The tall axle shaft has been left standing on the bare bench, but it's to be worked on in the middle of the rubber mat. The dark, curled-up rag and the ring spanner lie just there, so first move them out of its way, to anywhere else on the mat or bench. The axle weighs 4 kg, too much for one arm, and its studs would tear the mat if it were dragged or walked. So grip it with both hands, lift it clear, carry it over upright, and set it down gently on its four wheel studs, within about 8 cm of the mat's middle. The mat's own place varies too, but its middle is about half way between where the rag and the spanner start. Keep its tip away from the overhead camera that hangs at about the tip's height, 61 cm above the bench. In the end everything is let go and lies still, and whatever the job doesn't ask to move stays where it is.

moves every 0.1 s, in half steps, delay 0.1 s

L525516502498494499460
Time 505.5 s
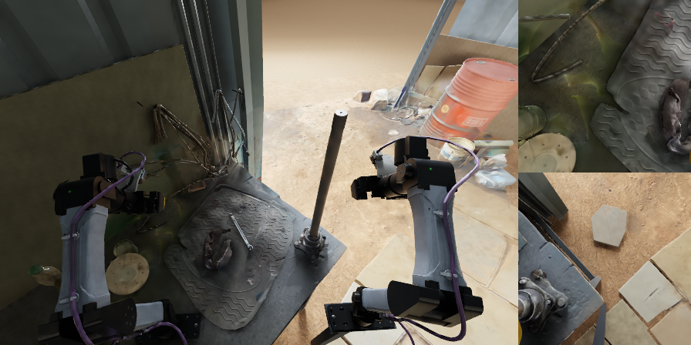C547 R581638358498588547600501503093 L404647346499589545600498505093

L551532504496490499460
L588556508494480498474
L604564509497468497494
L611566513499458497500
L608568518501450498500
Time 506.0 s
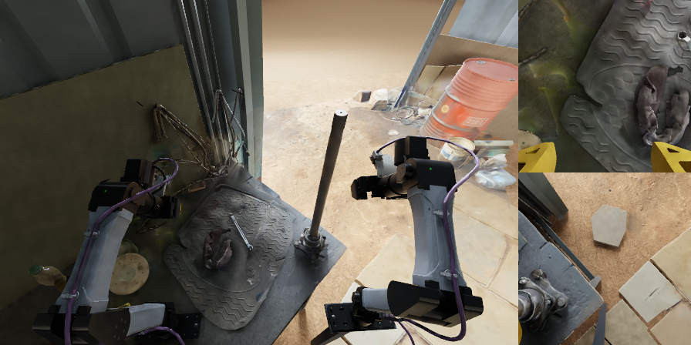C547 R581638358498588547600501503093 L425659346501593537600497505049

L606570524503444499500
L606580528501442498500
L609584527498442499500
L612582526499442497500
L614580524501444498500
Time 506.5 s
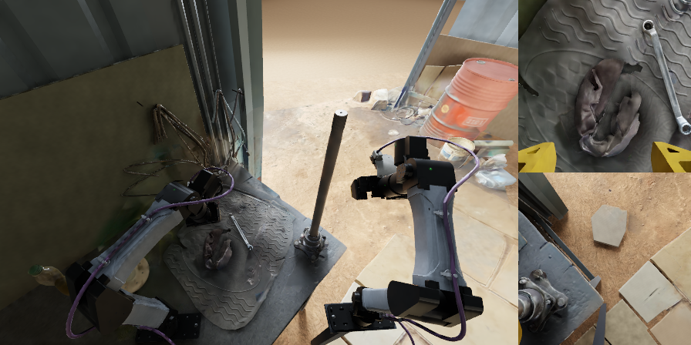C547 R581638358498588547600501503093 L452676347493595529596499526049

L617572528503446497500
L605570534506452496500
L588576535506456496500
L545580536505466497500
L513580538506476500500
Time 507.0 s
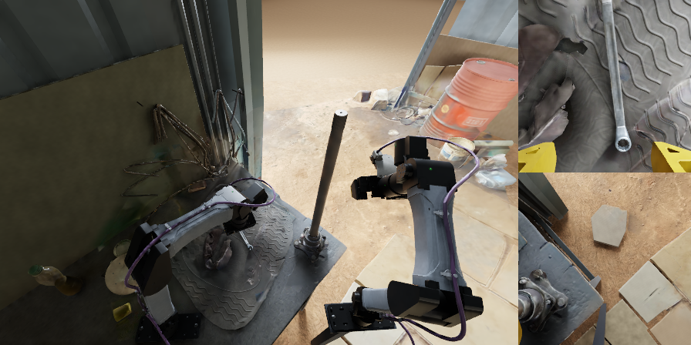C547 R581638358498588547600501503093 L475695351489597524588499547049

L497550528508484501500
L486532517505488504500
L484518510503492505500
L484514505502492507500
L480514502499494510500
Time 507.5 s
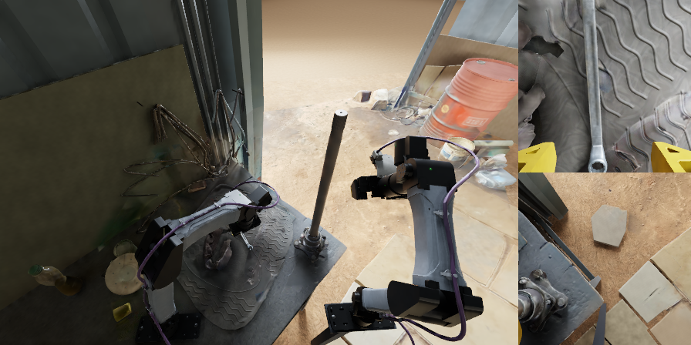C547 R581638358498588547600501503093 L478700354492596527586494550049

L477514501499494510500
L479514500497494510500
L484510499498496508500
L492504499
L495500496
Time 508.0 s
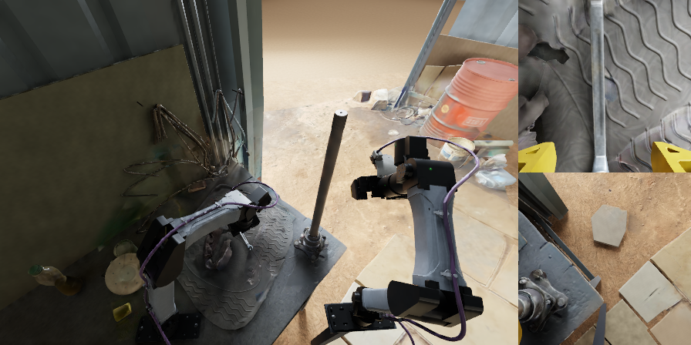C547 R581638358498588547600501503093 L476702355488596527585496553049

L497498495
L497498495
L497498495
L497500495
hold
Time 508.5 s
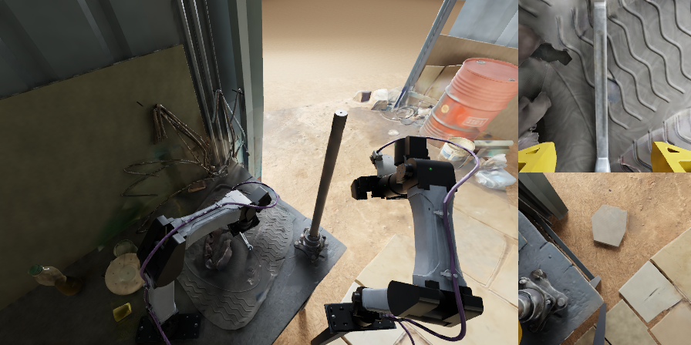C547 R581638358498588547600501503093 L475702355487596526585497553049

hold
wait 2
L497524510
L490548518500498500500
L488570525
L489578532
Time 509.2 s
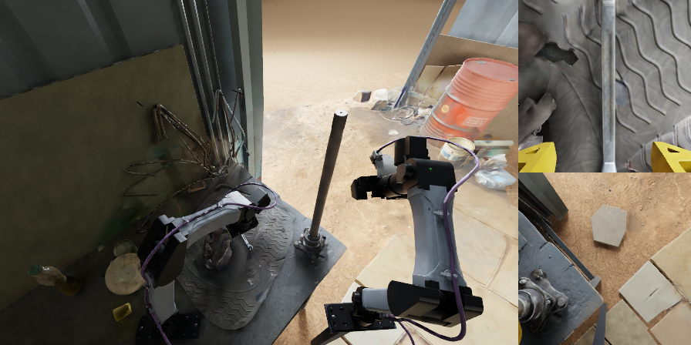C547 R581638358498588547600501503093 L473707354484596523584500555049

L499566535506500496500
L505552537509504492500
L509546537509504492500
L506546533507504492500
L508534528506504494460
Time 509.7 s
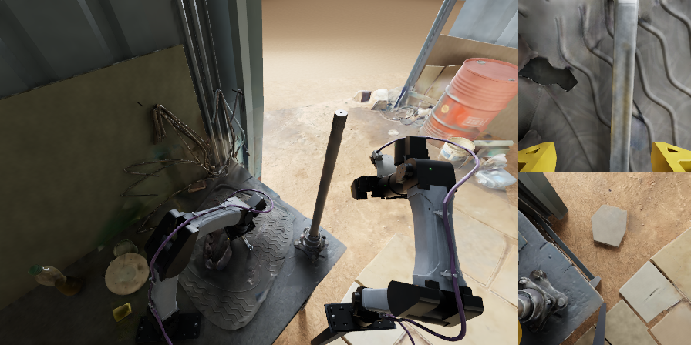C547 R581638358498588547600501503093 L470718358484596523583501556049

L508520520506506494460
L512508516506506494472
L509506511504506495488
L508506509503506497489
L508506509503506497489
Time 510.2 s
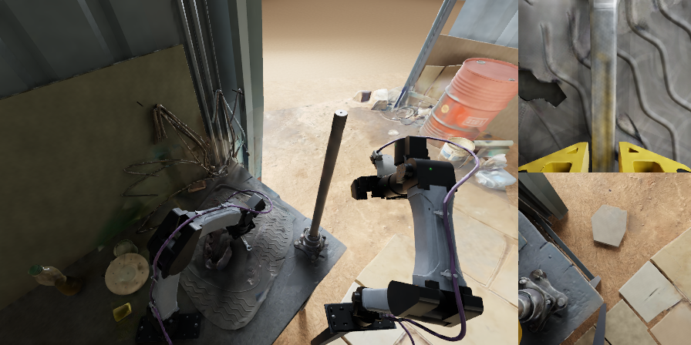C547 R581638358498588547600501503093 L470720359484596524583500556012

L508506509503504497490
L508506509503504497490
L508506509503504497490
L506506508
L508478509
L509450511
L517432531503492497490
L528412555504480495490
L540426584504462495490
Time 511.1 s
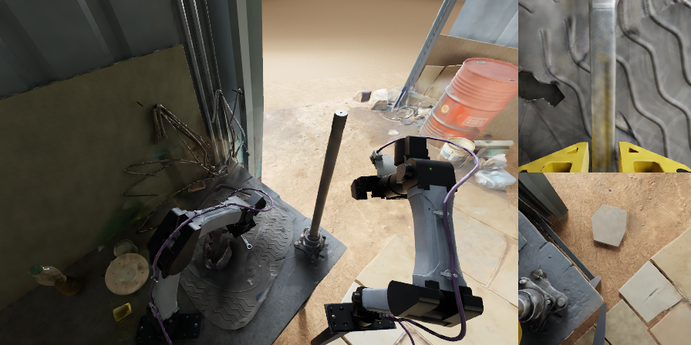C547 R581638358498588547600501503093 L473714364486596526582497557012

L537464588498446499490
L526500576492438504490
L516512562489436507490
L499522529491452508490
L484528503491468508490
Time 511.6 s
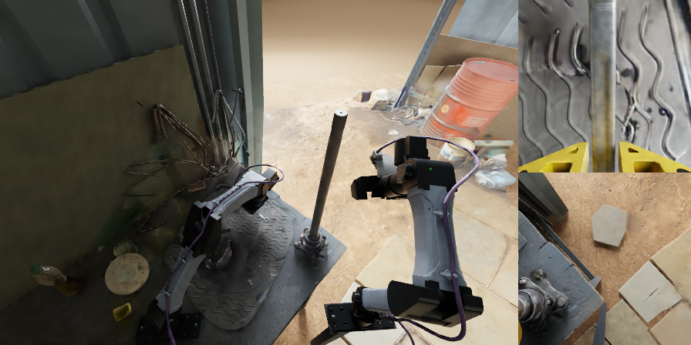C547 R581638358498588547600501503093 L486714387483596524561491578012

L472532476491480510490
L480532483494486506490
L485526489496490505537
L494510500501492503537
L498502506504494501526
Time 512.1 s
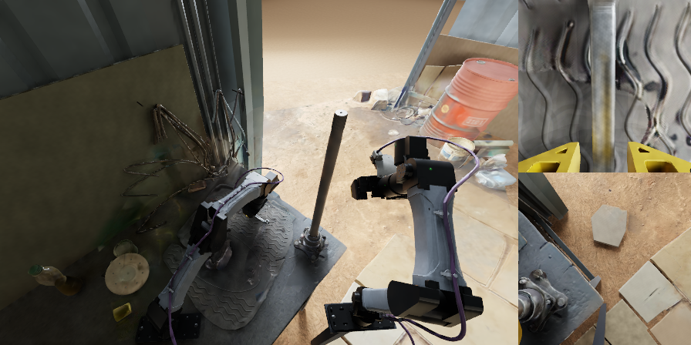C547 R581638358498588547600501503093 L483719383478596517557499582047

L497500503504494501500
L497500503504494501500
L497500503
hold
hold
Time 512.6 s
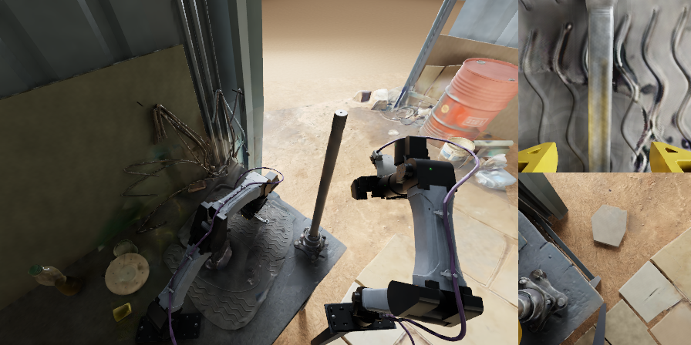C547 R581638358498588547600501503093 L483719384477596518555497583048

L506470494
L515440486
L505410453497516501515
L486394420495532503515
L457396379492552504508
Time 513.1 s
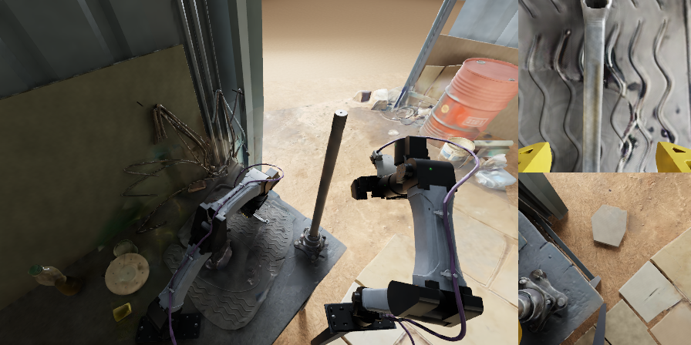C547 R581638358498588547600501503093 L481714378475595515556502583062

L455380386502566492500
L442392401509576484500
L436416412511580480500
L427448413506584483500
L422462418503584484500
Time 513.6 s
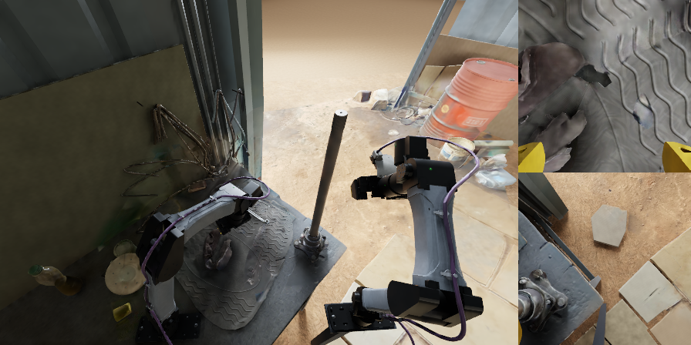C547 R581638358498588547600501503093 L461699352481596521584505555062

L420466417503586484500
L421464413503588484500
L446488438505576485500
L471516467504564487500
L502522492504548489500
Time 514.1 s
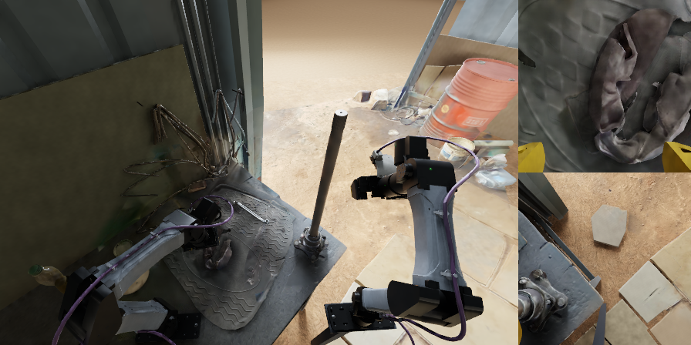C547 R581638358498588547600501503093 L439697335493597523598503520062

L520510504504534489500
L529488514509524486500
L527484513509518486500
L524484510509514486500
L522484509509512486500
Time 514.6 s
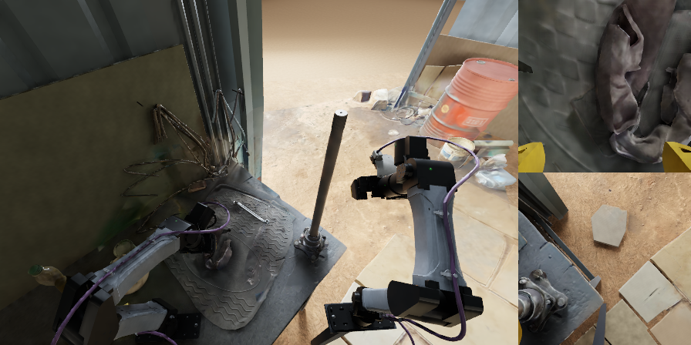C547 R581638358498588547600501503093 L438701334496597522600503508062

L517484507508508488500
L511488504505504491500
L506496502
hold
hold
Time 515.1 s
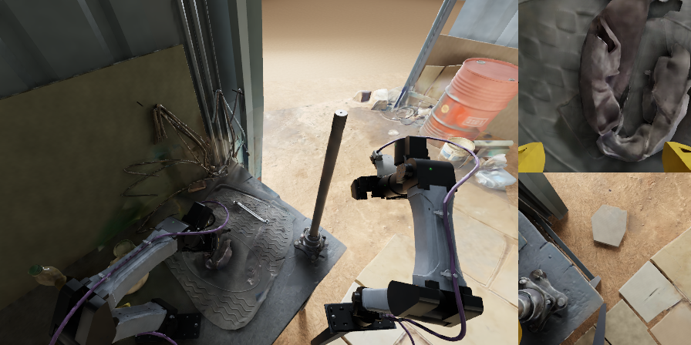C547 R581638358498588547600501503093 L441699336502597525600497504062

hold
hold
L498526508
L498552518
L498574525
L501580528
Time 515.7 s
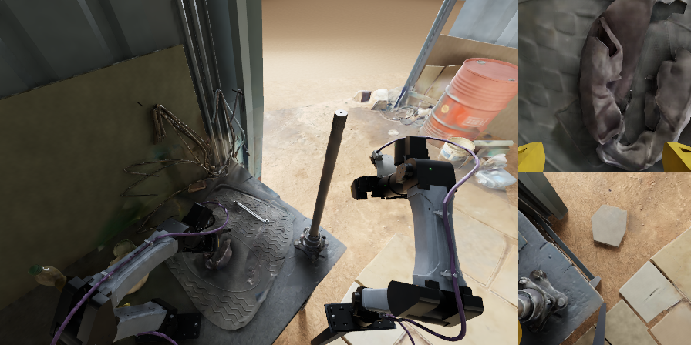C547 R581638358498588547600501503093 L440705337501597524600497506062

L505568531
L507554532
L507550532504502499500
L506550527
L505538518502502501460
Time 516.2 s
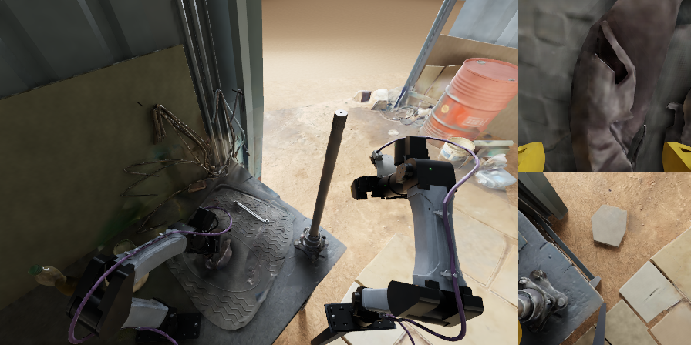C547 R581638358498588547600501503093 L440716341501597524600497505062

L503522511502502501460
L500510506502500501460
L501510504500500500460
L500510500500500500460
L499512497497500501460
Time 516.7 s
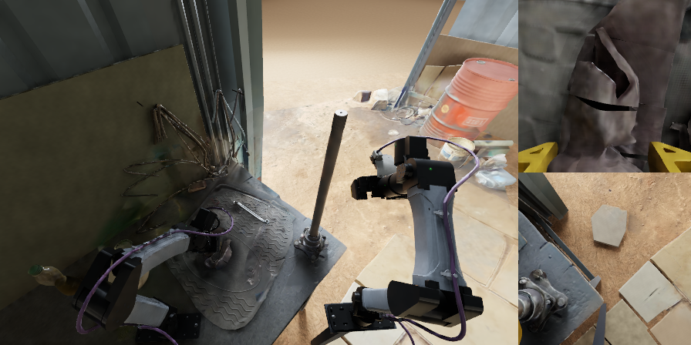C547 R581638358498588547600501503093 L441718343502596527600496505046

L497510495
L499508496
L499506496
L499506496
L499506496
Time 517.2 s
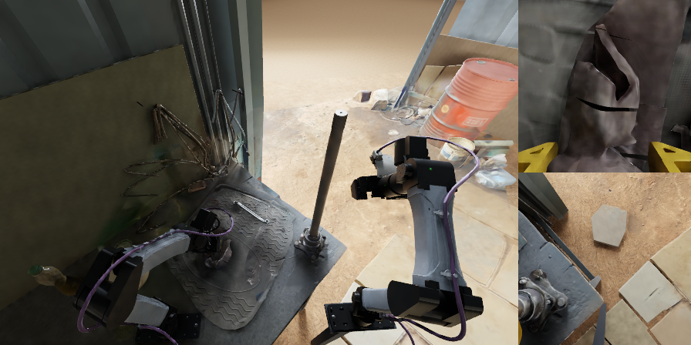C547 R581638358498588547600501503093 L441718343502596526600496505046

L497504497
L497504497
L499504497
L499470496
L497436497
L499384497
L500336500
L508312490
L509316465
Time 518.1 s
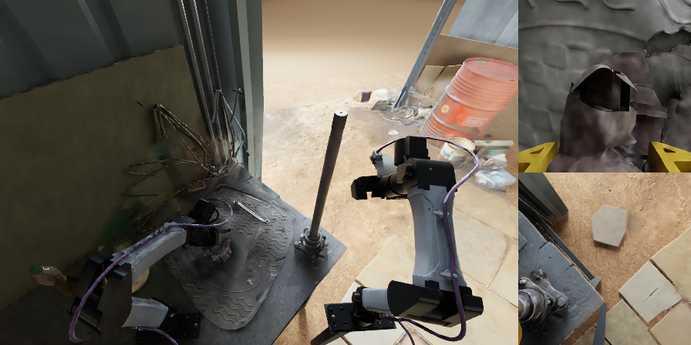C547 R581638358498588547600501503093 L442699347503596529600495505046

L525358424490518505490
L540390397489536507490
L557430371489552507490
L570450361494564506490
L584464357497570503490
